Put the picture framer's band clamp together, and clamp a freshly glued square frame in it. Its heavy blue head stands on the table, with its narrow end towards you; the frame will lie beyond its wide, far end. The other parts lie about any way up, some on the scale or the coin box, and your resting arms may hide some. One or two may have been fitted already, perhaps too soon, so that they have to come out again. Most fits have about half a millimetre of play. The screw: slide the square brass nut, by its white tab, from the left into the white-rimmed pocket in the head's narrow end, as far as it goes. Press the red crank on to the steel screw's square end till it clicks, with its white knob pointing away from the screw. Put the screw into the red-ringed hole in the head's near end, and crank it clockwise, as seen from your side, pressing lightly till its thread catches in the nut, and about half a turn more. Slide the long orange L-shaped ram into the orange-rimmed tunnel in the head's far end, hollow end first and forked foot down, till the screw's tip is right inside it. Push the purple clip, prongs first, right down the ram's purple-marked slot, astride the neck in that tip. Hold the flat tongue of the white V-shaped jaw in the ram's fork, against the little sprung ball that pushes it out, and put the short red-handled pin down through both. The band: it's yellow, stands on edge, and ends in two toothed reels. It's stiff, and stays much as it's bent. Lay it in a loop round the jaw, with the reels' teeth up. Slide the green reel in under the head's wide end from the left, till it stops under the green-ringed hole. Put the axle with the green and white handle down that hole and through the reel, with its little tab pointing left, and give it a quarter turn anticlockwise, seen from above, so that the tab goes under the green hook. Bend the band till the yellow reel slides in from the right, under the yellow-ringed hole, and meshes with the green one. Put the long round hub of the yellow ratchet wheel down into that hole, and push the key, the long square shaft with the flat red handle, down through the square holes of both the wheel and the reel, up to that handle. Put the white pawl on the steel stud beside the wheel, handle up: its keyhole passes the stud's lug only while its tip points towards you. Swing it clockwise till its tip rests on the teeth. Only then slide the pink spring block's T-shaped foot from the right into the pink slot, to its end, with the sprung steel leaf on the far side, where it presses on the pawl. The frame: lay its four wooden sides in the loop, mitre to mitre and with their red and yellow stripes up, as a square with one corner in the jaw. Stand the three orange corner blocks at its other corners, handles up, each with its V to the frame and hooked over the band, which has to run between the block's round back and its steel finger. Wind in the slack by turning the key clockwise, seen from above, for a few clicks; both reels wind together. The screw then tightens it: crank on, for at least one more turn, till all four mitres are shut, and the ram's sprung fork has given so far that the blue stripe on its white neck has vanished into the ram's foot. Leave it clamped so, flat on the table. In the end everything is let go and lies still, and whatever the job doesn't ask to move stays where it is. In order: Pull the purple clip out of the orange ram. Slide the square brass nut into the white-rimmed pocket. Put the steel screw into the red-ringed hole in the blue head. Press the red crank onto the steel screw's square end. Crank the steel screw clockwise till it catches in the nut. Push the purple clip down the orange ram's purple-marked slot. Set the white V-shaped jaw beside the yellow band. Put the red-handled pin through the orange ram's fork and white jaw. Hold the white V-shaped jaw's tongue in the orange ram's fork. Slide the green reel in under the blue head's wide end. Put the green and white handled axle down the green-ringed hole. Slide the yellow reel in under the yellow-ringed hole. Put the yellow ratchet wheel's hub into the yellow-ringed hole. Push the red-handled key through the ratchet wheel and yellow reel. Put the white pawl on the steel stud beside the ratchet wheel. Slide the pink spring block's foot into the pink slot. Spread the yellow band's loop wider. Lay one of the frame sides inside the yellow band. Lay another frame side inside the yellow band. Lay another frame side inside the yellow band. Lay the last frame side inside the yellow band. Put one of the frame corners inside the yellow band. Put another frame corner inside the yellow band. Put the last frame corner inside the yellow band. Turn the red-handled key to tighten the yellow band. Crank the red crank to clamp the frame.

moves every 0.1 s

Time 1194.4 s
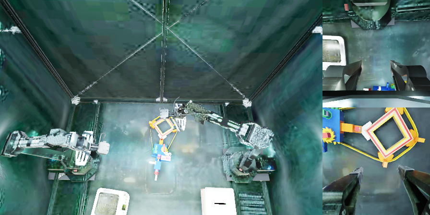C564 R525766356475597502500498600051 L423742308508600501509499600048

R536489490
R539491489498502499500
R537493489497502499500
R535495489497502499500
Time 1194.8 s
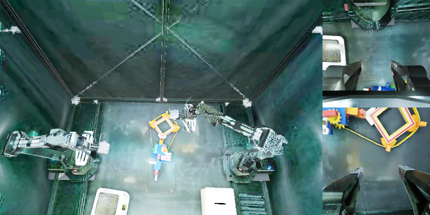C564 R538760352474597503500497600051 L423742308508600501509499600049

R532499489497502498500
R529501489497502498500
R524502491497501498500
R517504495497501499500
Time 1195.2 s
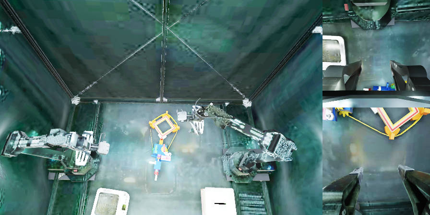C564 R546757349474597503500497600051 L423742308508600501509499600049

R514506495497502498500
R513507495497502498500
R513507495497502498500
R512506496497502498500
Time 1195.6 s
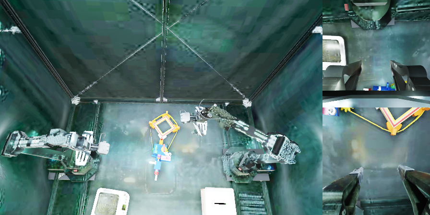C564 R550756347474597503500497600051 L423742308508600501509499600049

R511507497497502498500
R511507497497501498500
R511507497497501498500
R509508497497502498500
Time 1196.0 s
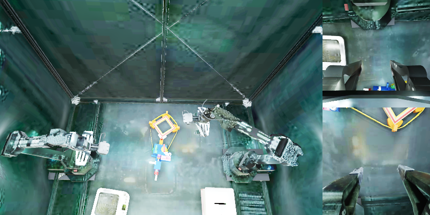C564 R552756346474597503500497600051 L423742308508600501509499600049

R505508498497502498500
R504509499497502498500
R503509500497501498500
R502509500497501498500
R502509500497502498500
R502509500497502498500
R502509500497502498500
R502509500497502498500
R502509500497502498500
R502509500497502498500
R502509500497502498500
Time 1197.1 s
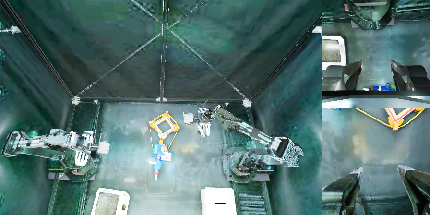C564 R553756346475597503500497600051 L423742308508600501509499600049

R502508500497501498500
R501505500
R501503500
R501502500
R501502500
R500502500
R500502500
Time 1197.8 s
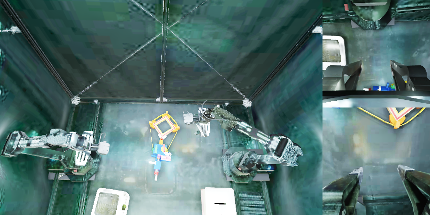C564 R554757346476597501501499600051 L423742308508600501509499600049

hold
hold
hold
hold
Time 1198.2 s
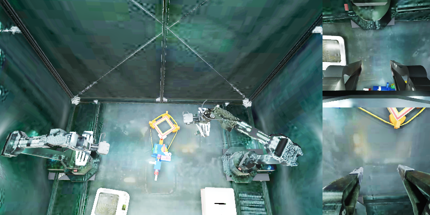C564 R554758346476597501501499600051 L423742308508600501509499600049

hold
hold
hold
hold
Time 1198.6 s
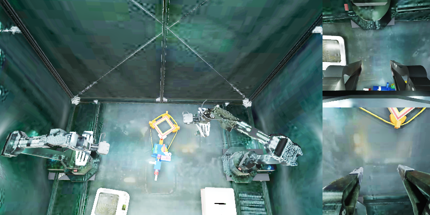C564 R554758346476597500501500600051 L423742308508600501509499600049

hold
hold
hold
hold
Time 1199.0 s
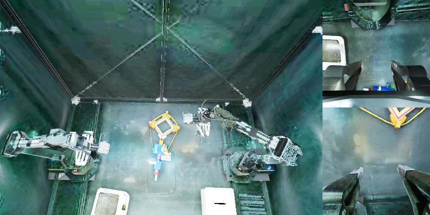C564 R554758346476597500501500600051 L423742308508600501509499600049

done
